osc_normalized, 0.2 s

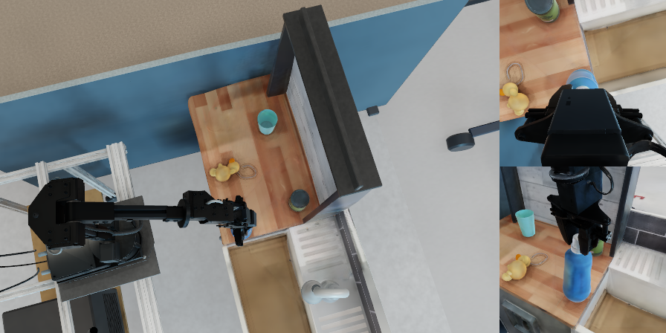R 270 -51 140, 16 -6 -99, -29 -96 1, 23. Camera 245 -163 1109, 8 22 -97, 96 -29 1

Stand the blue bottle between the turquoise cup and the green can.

[0.001, 0.001, 0.004, 0.000, 0.000, 0.000, 1.00]
